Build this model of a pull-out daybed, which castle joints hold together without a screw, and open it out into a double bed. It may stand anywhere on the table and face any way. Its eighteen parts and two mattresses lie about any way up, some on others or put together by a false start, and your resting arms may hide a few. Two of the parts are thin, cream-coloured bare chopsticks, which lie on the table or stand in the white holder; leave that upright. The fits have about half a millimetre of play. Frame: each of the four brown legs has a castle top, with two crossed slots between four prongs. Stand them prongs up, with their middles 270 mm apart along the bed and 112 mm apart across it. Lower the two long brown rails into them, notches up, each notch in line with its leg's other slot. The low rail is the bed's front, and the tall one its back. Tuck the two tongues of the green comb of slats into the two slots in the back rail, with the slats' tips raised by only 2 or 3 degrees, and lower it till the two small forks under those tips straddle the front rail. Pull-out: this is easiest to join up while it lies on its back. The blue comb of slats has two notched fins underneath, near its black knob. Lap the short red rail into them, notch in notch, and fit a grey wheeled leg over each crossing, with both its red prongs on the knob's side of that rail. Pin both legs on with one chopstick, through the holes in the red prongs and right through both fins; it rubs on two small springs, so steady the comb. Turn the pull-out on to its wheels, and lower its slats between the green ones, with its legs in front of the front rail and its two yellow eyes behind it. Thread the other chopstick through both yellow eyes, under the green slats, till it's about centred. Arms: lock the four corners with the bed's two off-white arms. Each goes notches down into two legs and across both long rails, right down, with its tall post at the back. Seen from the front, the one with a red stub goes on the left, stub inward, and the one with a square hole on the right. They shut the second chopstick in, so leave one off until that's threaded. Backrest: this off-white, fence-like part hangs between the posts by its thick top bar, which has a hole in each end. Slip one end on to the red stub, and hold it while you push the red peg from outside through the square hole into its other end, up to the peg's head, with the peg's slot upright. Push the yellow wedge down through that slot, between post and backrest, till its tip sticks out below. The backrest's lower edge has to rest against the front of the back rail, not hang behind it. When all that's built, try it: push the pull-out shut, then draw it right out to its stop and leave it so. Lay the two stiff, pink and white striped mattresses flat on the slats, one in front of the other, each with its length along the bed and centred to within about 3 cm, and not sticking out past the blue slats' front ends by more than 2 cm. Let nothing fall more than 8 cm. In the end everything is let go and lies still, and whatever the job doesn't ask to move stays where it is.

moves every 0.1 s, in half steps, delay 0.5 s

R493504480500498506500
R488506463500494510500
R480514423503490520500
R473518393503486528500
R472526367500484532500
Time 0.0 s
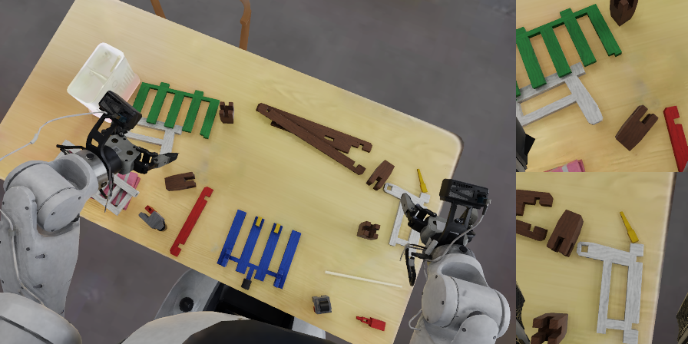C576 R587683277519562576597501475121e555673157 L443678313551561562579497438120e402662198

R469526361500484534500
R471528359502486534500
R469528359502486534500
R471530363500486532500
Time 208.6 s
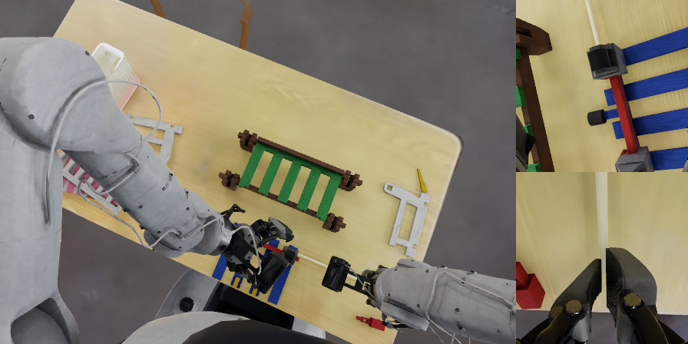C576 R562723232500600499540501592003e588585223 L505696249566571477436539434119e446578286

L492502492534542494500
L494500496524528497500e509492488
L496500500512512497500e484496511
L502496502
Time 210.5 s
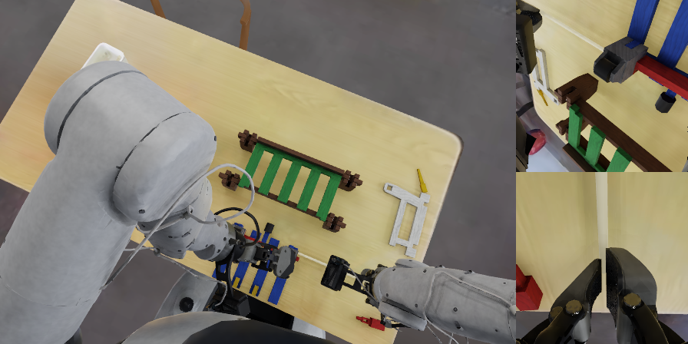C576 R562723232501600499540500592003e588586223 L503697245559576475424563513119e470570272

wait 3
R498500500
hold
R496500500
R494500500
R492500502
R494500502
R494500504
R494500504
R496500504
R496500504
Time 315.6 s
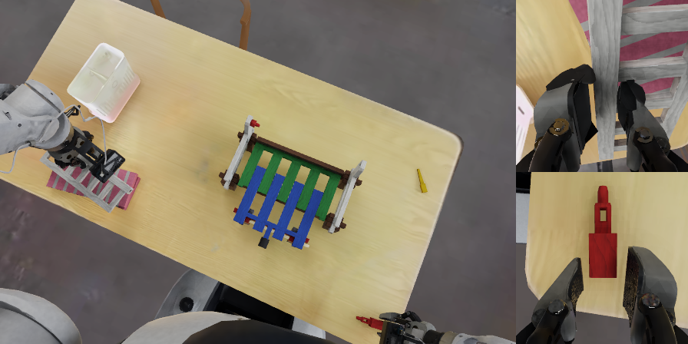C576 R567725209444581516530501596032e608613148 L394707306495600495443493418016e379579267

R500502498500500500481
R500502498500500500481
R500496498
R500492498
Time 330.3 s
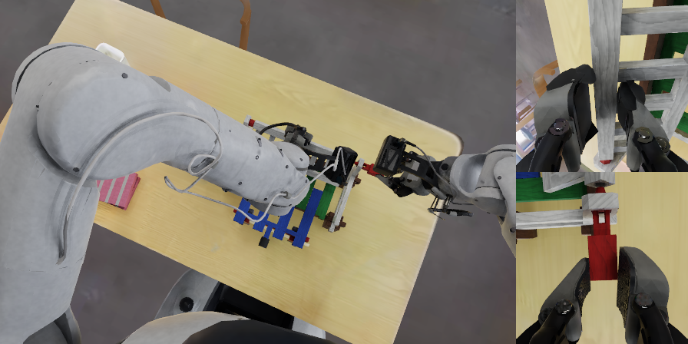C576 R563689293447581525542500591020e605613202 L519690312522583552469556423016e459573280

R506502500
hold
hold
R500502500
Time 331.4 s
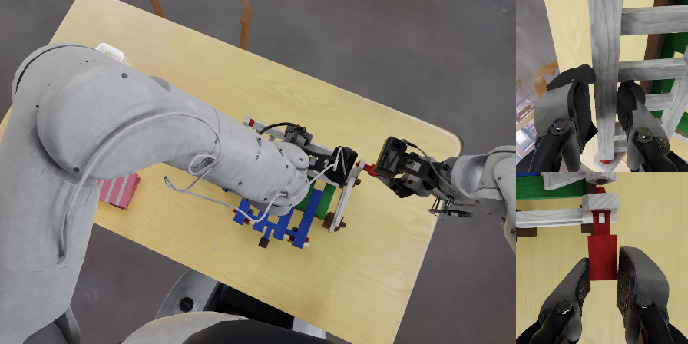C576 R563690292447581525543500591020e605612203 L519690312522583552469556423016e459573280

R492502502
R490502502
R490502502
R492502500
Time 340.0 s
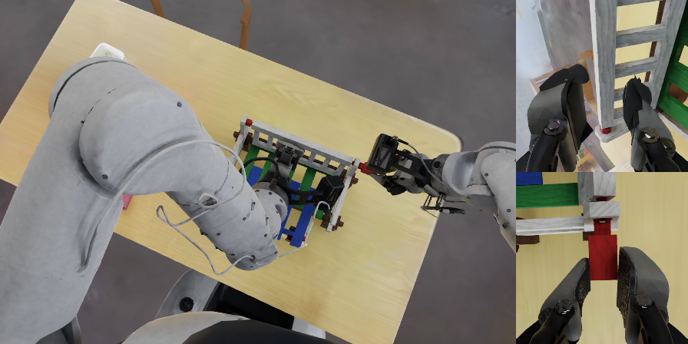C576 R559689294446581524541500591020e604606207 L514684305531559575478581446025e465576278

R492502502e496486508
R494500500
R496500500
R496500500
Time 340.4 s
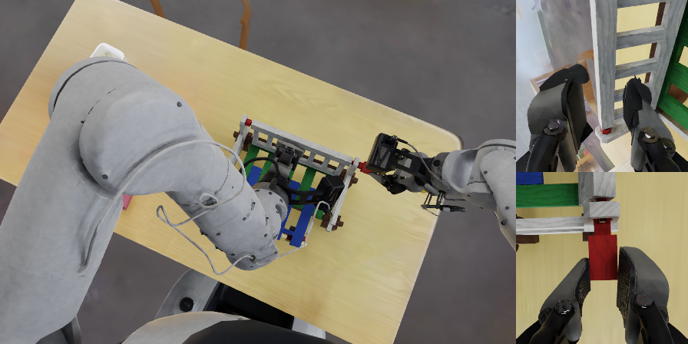C576 R559689294446581523540500592020e603605208 L514684305531559575478581446025e465576278

R496500500
R496500500
R496500500
R496500500
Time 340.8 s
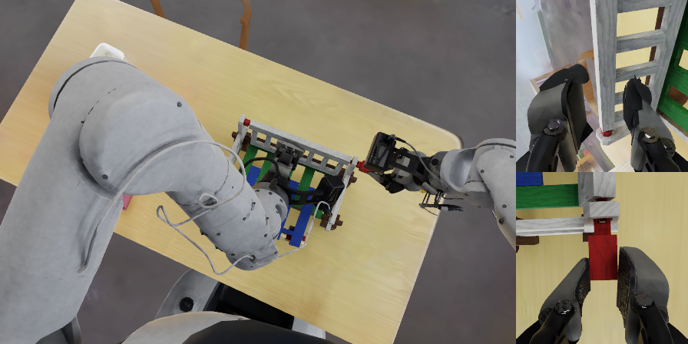C576 R558689294446581524540500592020e603604209 L514684305531559575478581446025e466576278

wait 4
R500500500
R502502498
R504502498
R508502498
R510502496
R512502495
R512502497e500488500
R512502497e500486500
R512504499
R510502500
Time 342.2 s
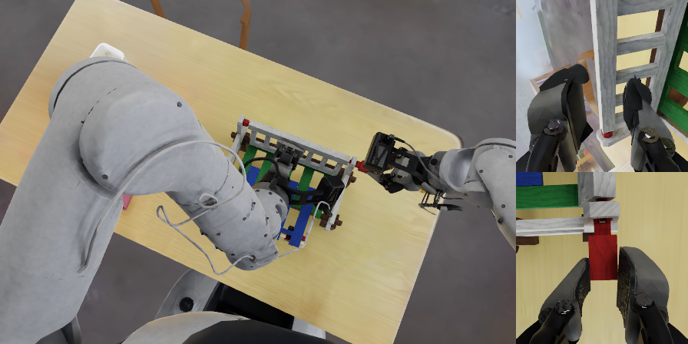C576 R558689294446581524540500592020e602604209 L514684305531559575478581446025e466576278

R508502500
R508502500
R508502500
R508502500
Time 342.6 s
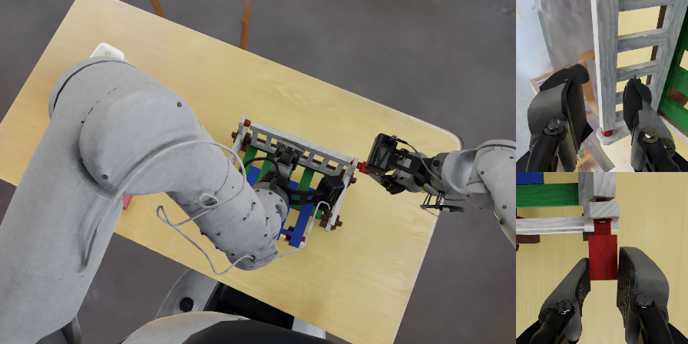C576 R558689294445580523540500592020e602603209 L514684305531559575478581446025e466576278

R506500500
R506500500
R504500500
hold
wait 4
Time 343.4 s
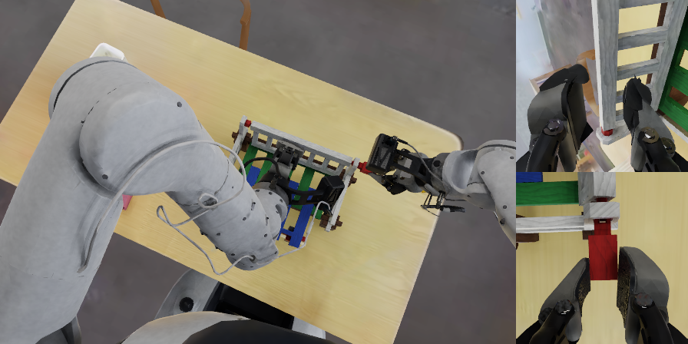C576 R559690294446581523540500592020e602603209 L514684305531559575478581446025e466576278

hold
hold
R500500502502502500514
R500500502502502500513
R500500500500500500511
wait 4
R512498495
R528498491
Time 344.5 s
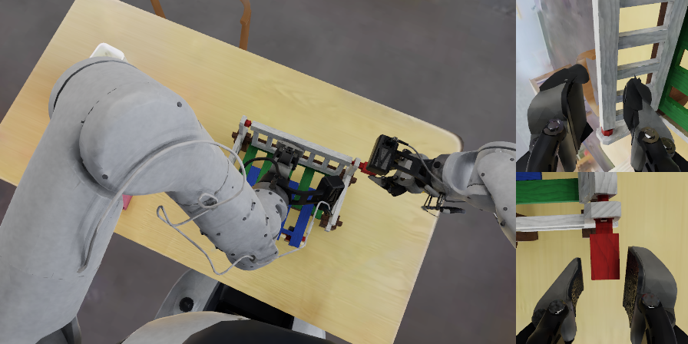C576 R559690293446581524540500592032e603603208 L514684305531559575478581446025e466576278

R539498486
R543498486
R528502493500502500468
R512504501500502500468
R502510506500500500480e493492512
R500516506e491494516
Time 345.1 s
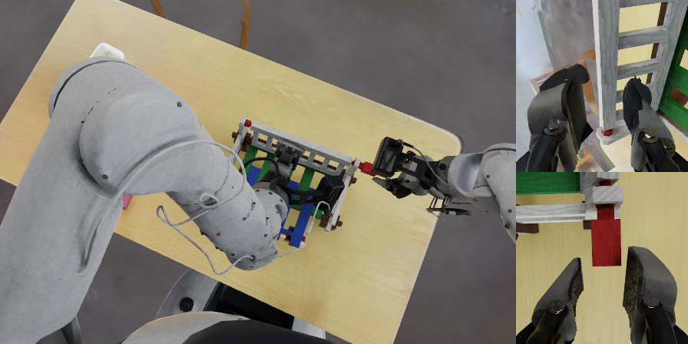C576 R563690292446581523540500592032e604603207 L514684305532559575478581446025e466576278

R504518506
R502516508
R500514506
R498510504
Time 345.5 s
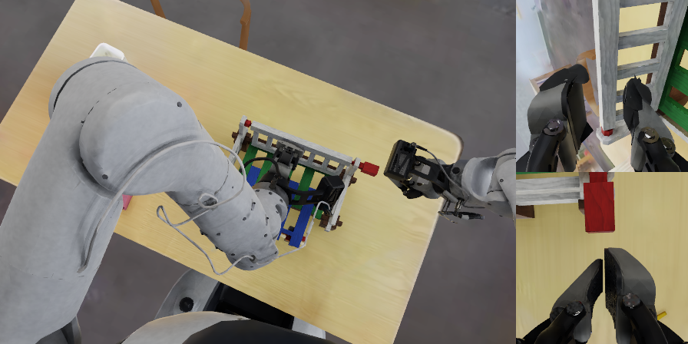C576 R567691291446581524541500591000e604603206 L514684305532559575478581446025e466576278

R500506502
Re496492506
Re496490506
hold
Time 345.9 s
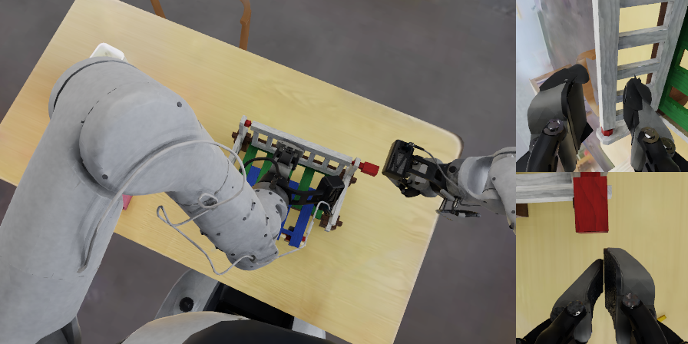C576 R567694292446581524540500592000e603603208 L514684305532559575478581446025e466576278

hold
hold
R498498502
hold
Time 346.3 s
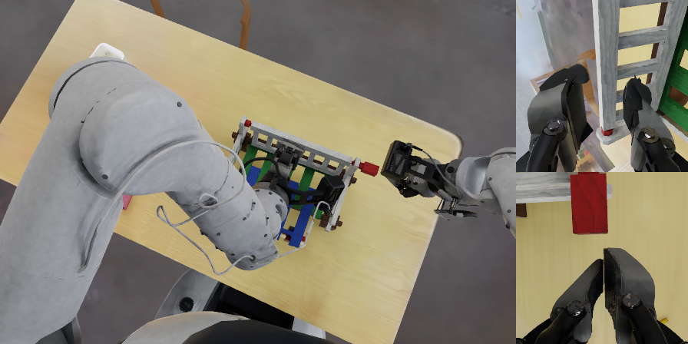C576 R567695292446581523540500592000e602603209 L514684305532559575478581446025e466576278

hold
hold
R498498498
R496498494
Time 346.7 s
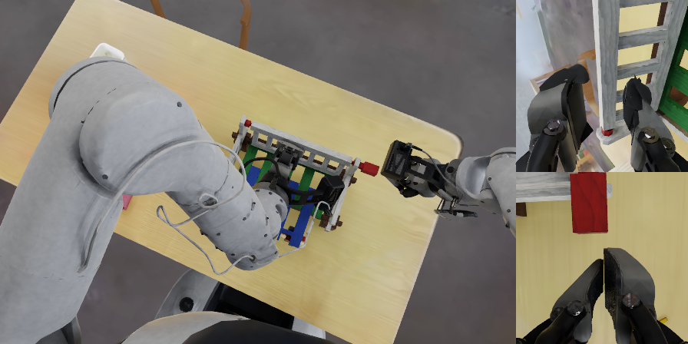C576 R568695292446581524540500591000e602603209 L514684305532559575478581446025e466576278

R494500490
R493500484
R491500486
R490498490e500484500
R490500496e496484506
R492500498
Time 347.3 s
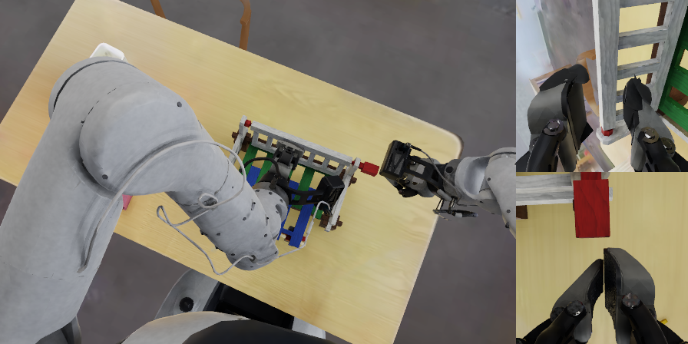C576 R566694292446581524540500592000e602602209 L514684305532559575478581446025e466576278

R492500500
R492500502
R492500502
R490500502
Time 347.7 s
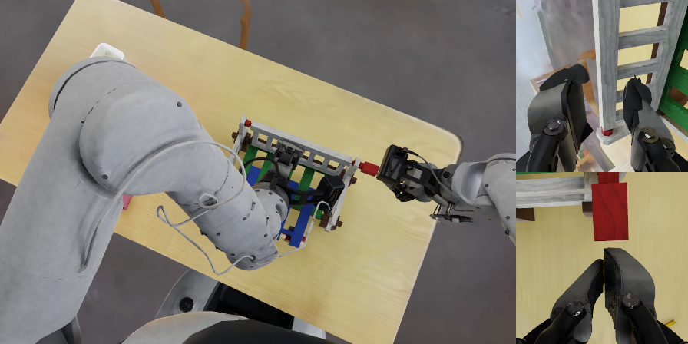C576 R565694290446581524541500591000e603601208 L514684305532559575478581446025e466576278

R490500502
R490500502e492488510
R492500502e492486510
R494500500
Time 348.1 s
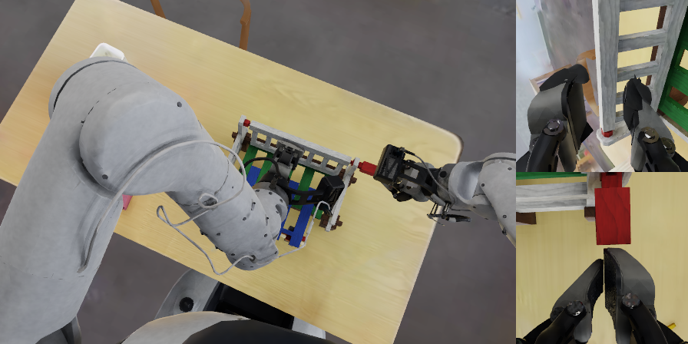C576 R563694290446581524541500591000e602600209 L514684305532559575478581446025e466576278

R494500500
R494500500
R496500500
hold
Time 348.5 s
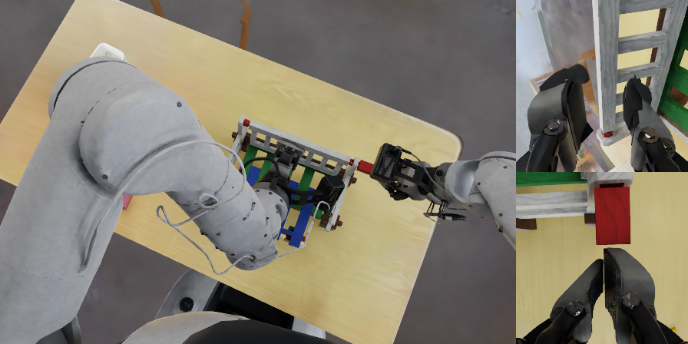C576 R562694291446581524541500591000e601599210 L514684305532559575478581446025e466576278

hold
hold
hold
hold
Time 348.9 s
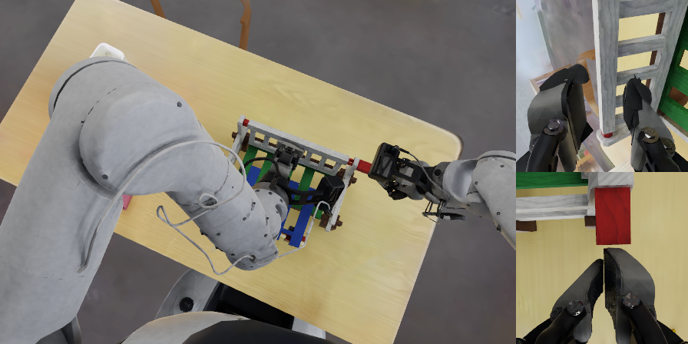C576 R561694291447581524540500591000e601598211 L514684305532559575478581446025e466576278

R502500498
R504500498
R506498498
R506496498
R510490498
R512484497
R512484497e498478498
R510486498e496478500
R508492500
R504496502
hold
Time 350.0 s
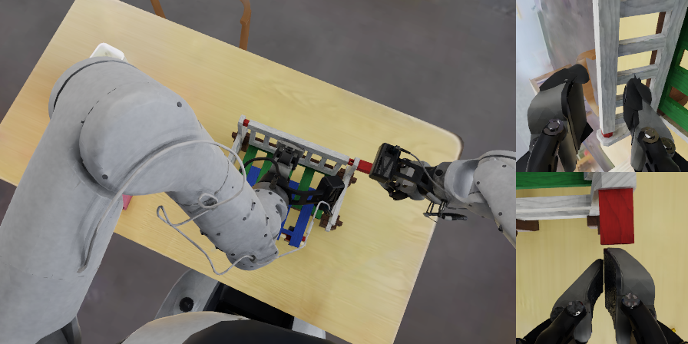C576 R562693290446581524540500592000e601597211 L514684305532559575478581446025e466576278

hold
hold
R510506498506490494522
R518510497509480488522
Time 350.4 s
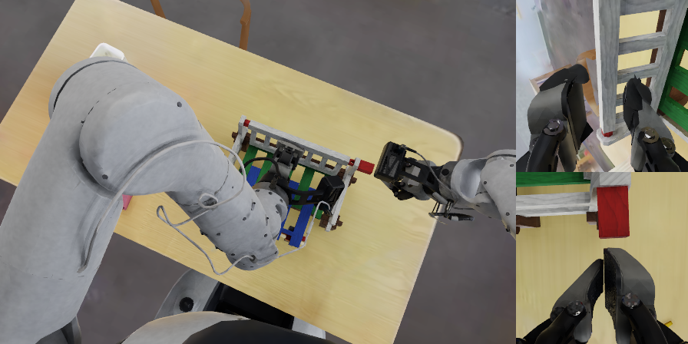C576 R563691290446581524540500592000e601594210 L514684305532559575478581446025e466576278

R532520496517462477517
R544528496523446469500
R550534494526438465500
R552534496528436463500
R552536492528434461500e491488512
R552536492528434461500
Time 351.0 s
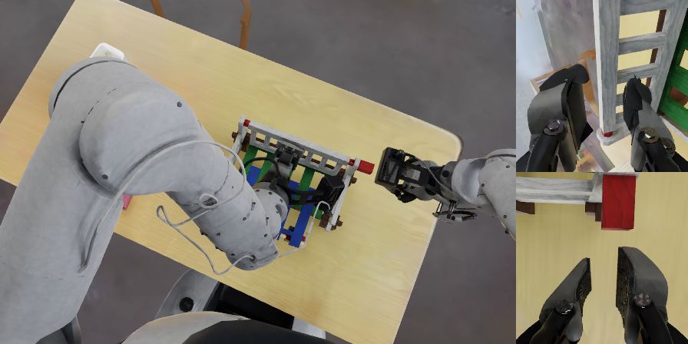C576 R567693290451584522524489596021e600595211 L514684305532559575478581446025e466576278

R554534489526434461500
R553534487526434461500
R554534489526434461500
R554534489526434461500
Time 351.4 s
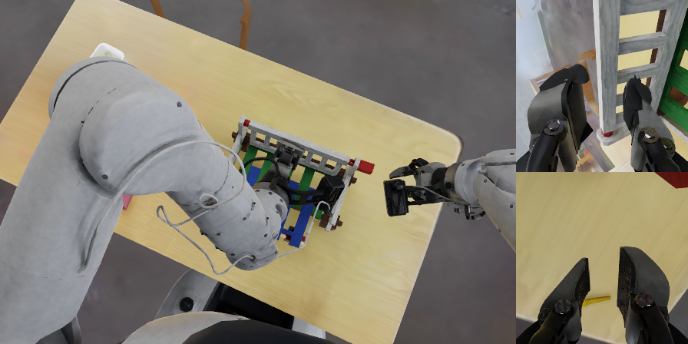C576 R577700289466592521473469591021e600595212 L514684305532559575478581446025e466576278

R554534489528434461500
R552536490528434461500
R549536488524438463500
R545534488522440465500
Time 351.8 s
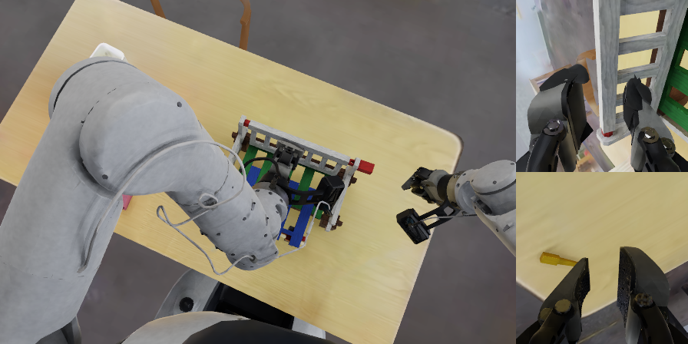C576 R589706288482594527426468559021e599593213 L514684305532559575478581446025e466576278

R533528486517456473500
R525522489511472481500
R512512493506486492500
R504508496
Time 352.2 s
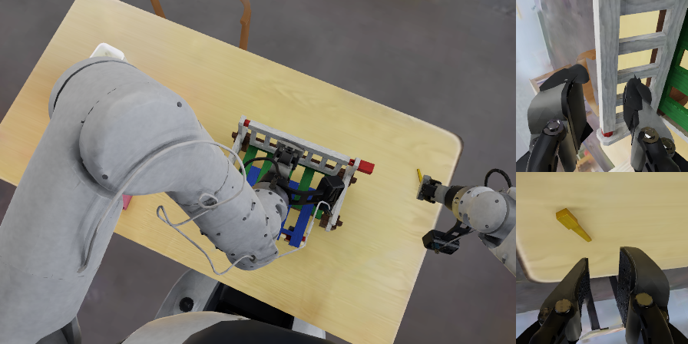C576 R600712288492591541401487511021e598593213 L514684305532559575478581446025e466576278

hold
hold
hold
hold
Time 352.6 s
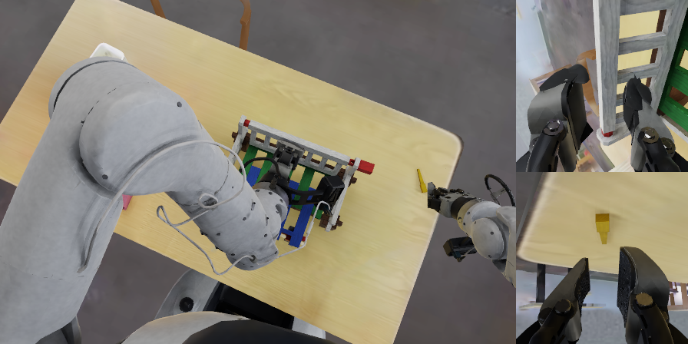C576 R605716286495587548401501487021e598594214 L514684305532559575478581446025e466576278

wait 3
R498506504
R498514508
R497526514
R497536518498502500500
R495536516
R495532514
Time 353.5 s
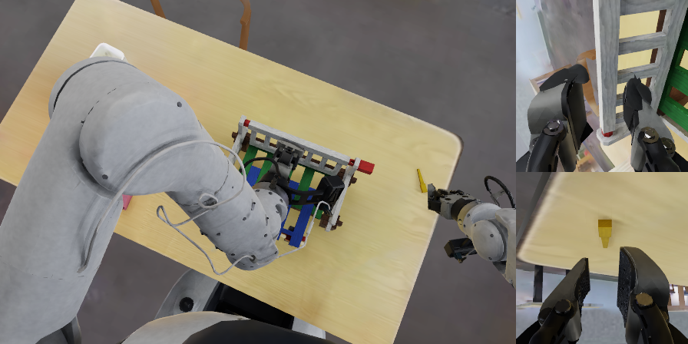C576 R605717286495587548401501487021e598596215 L514684305532559575478581446025e466576278

R498522508
R498514506
R500506502
hold
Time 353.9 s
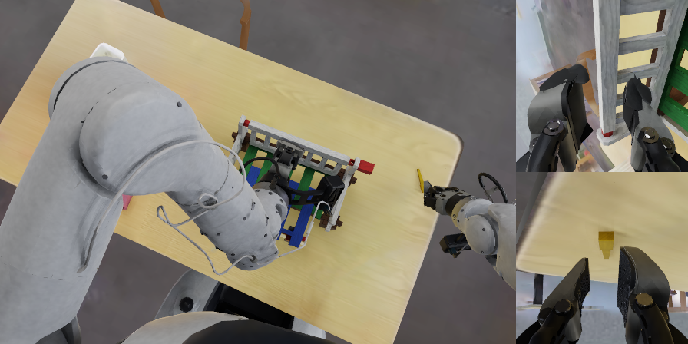C576 R604723290495588548401501487021e596601217 L514684305532559575478581446025e466576278

R500500500500500500479
R500500500500500500479
R500500500500500500489
R500500500500500500490
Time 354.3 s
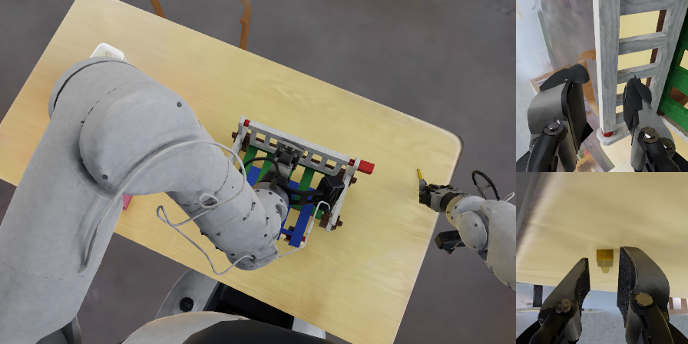C576 R604726291495588548401501487021e595604219 L514684305532559575478581446025e466576278

R500500500500500500490
hold
R500496500
R500492500
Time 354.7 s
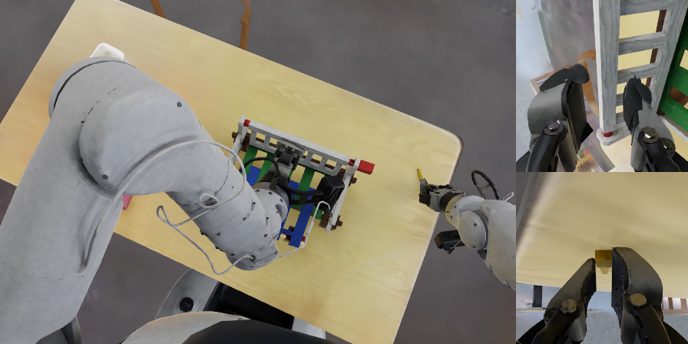C576 R604726291495588548401501487011e595604219 L514684305532559575478581446025e466576278

R500478500
R502466500
R504456500
R504452500
R504462500
R504472500
R504486498
R504494500
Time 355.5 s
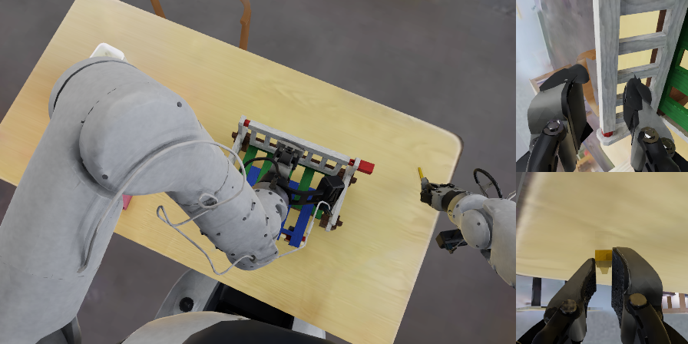C576 R603720291494588548401501487011e596600218 L514684305532559575478581446025e466576278

R504498498
hold
hold
hold
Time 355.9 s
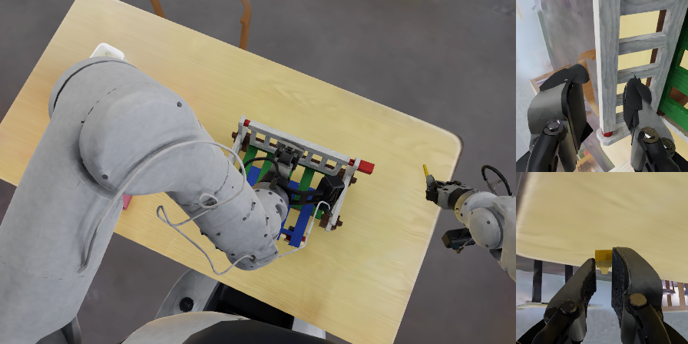C576 R604715291494588548401501487011e596595217 L514684305532559575478581446025e466576278

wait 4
R500480500 L502492504490494496540
R500462500 L506484510480486493540
R500422504 L515464521461474482540
R500392504 L525452529445466477540
R502368508 L530440539437458471540
R502362508 L534436540434456469539
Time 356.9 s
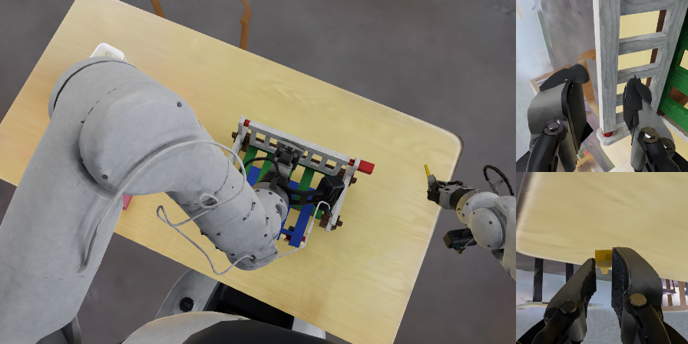C576 R604714291495588547401501487011e597592215 L514684305531561573479580443036e461575279

R500360506 L534436540435456471523
R500360506 L532438541435456471510
R500364506504500502490 L532440543435454471500e463542516
R500366508504500504490 L528442543433454473500
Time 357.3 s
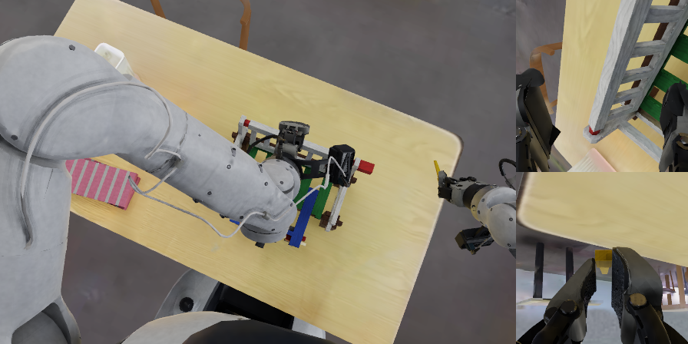C576 R604695290495588547401501487011e597581209 L518676309525581553503554416096e445574285

R495392518509498520490 L528444541433456473500
R489416529514496533490 L528444543433456473500
R486456539517498553490e532546498 L526446543437458475500
R478482547521500569490 L526450539439460475500
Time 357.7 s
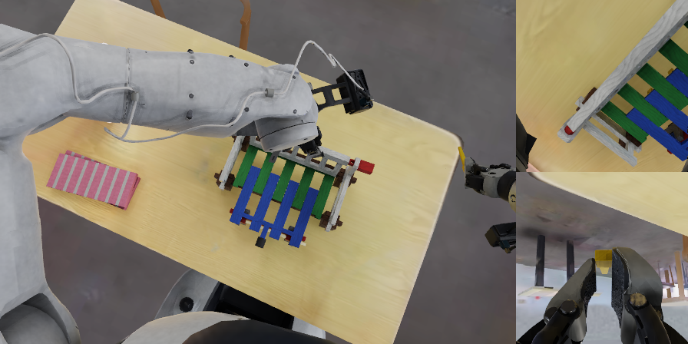C576 R604669291494588547401500487011e596567200 L524664315531593519538506408119e432579289

R482504545518504575490 L519464529455470482500
R482508543516508575490 L511480521469478489500
R478508543514514575490 L508490508486490495500
R476510537510516578490 L502498504
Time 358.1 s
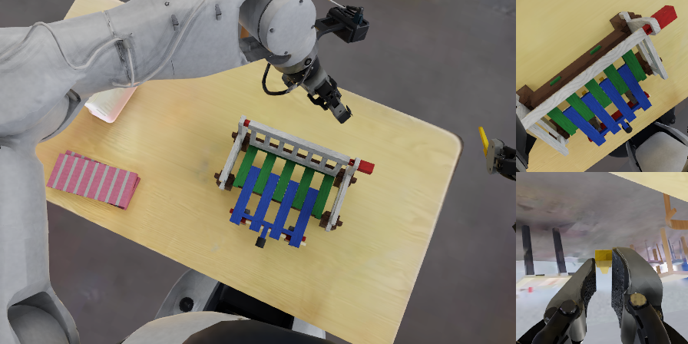C576 R600651296472580553404478483011e598568195 L529653322547587485560456433119e432587291

R473510531506520576490e518604505
R471510529504524576490e514596493
R467504524500528578490
R463506520496528576490
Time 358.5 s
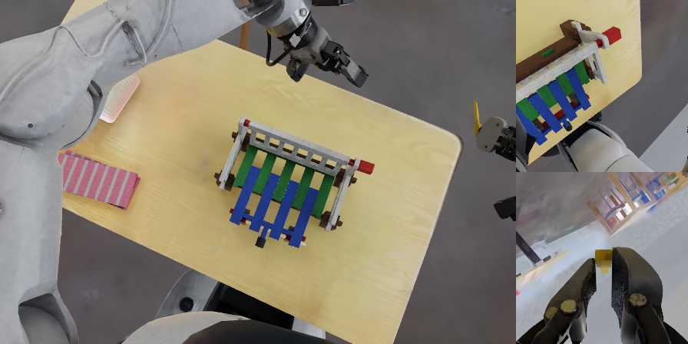C576 R595650305439547564429432482011e604585199 L533647326558577474563437455119e435592292

R461506512492530574490
R458506508489532573490
R454504500485534571490
R452504498483534571490e508532468
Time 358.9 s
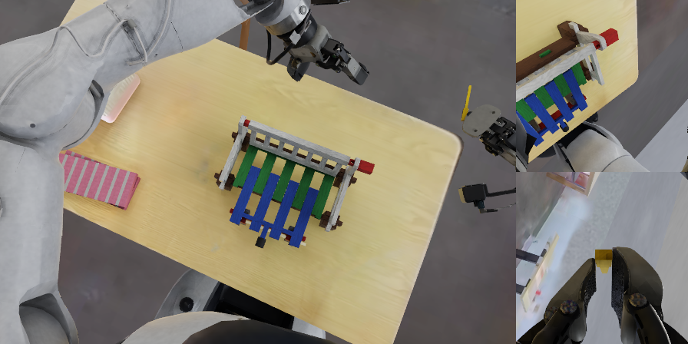C576 R589650312438505578478403488011e607603199 L533647326558577474563437455119e435592292

R450502492481534569490e507532470
R449502488479536569490
R445500483477536569490
R439500479475534567490
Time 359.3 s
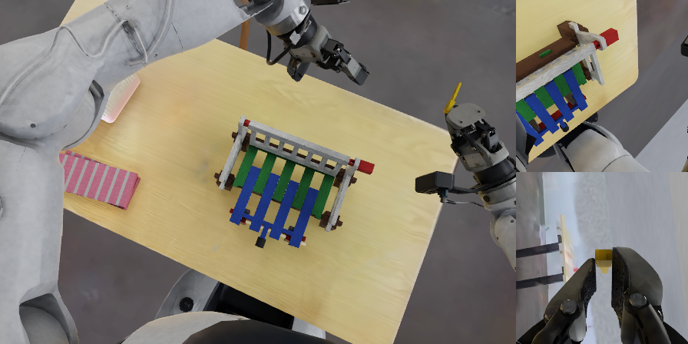C576 R583650314459487590521402495011e609610195 L533647326558577474563437455119e435592292

R437502475471534565490
R433500475471534565490e484560509
R429498471471534563490e470620495
R434502465469536568490 Le502490498
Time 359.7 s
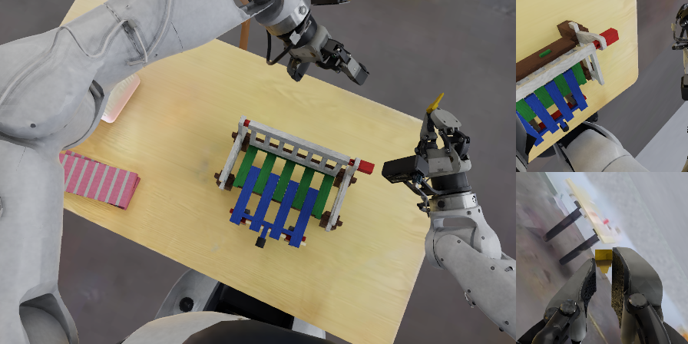C576 R575650312493488599564423496011e609614192 L533647326558577474563437455119e435592292

R436508461465540572490 Le502488498
R434508457464542576490e378660538
R440528459467538568490e367642532
R446548461471534561490e360628513
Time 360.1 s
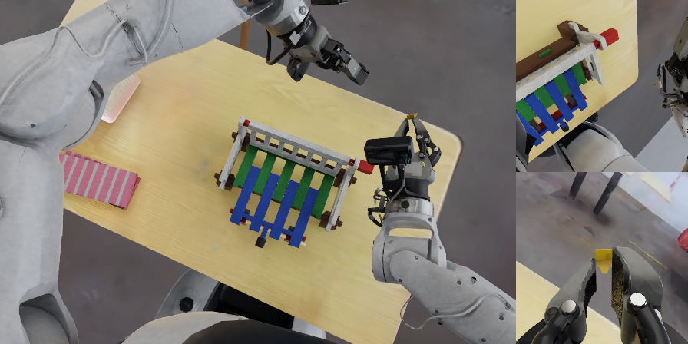C576 R563650307519512597588455488011e605624194 L533647326558577474563437455119e435592292

R463576476482520539490e395594483
R483594489491510518490e446554461
R498584494494504504490
R496572494
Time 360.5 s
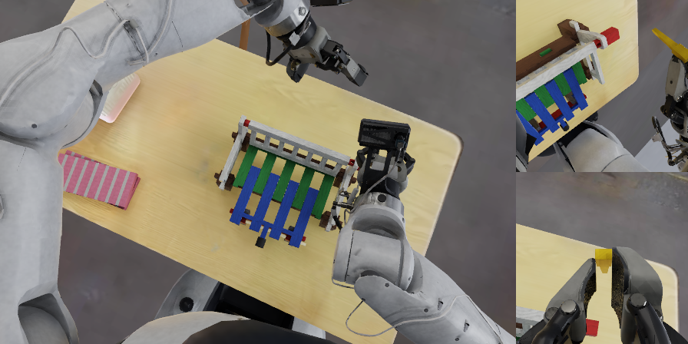C576 R553651301531540586595486472011e591648196 L532648326558577474564437456119e435591291

R500546498e462530466
R500532496e456532468
R498518496
R500510498
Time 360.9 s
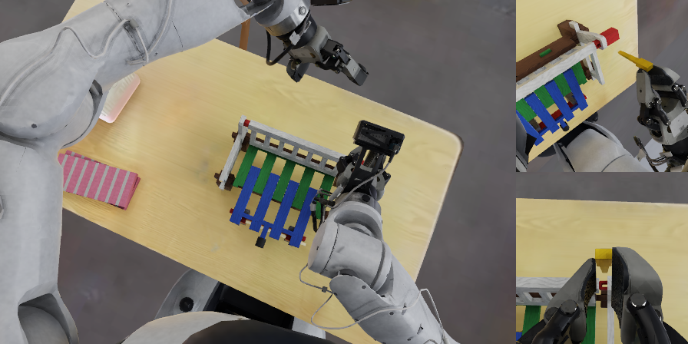C576 R548665299531551580593500464011e575664193 L532647326558577474564437455119e435591291

hold
hold
hold
hold
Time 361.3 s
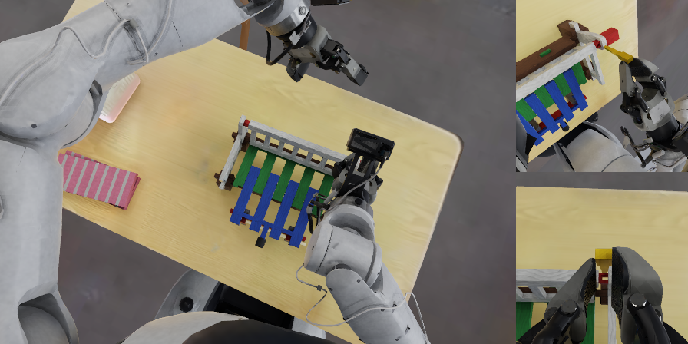C576 R548671298531552579593500464011e570668188 L532647326558577474564437455119e435591291

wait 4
R498502498
R496504498498500498490
R498508498e465516488
R498510498e453522480
R498514496
R500512498
R502508500e463514484
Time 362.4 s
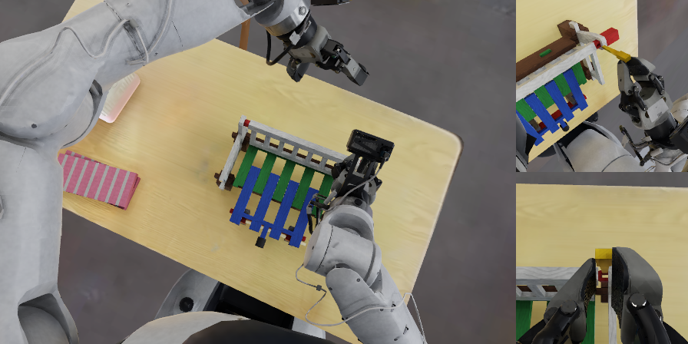C576 R548672298532553579593500463011e568669187 L532647326558577474564437455119e435591291

R500508500e453516480
R498514496
R502512498
R502508500e473508489
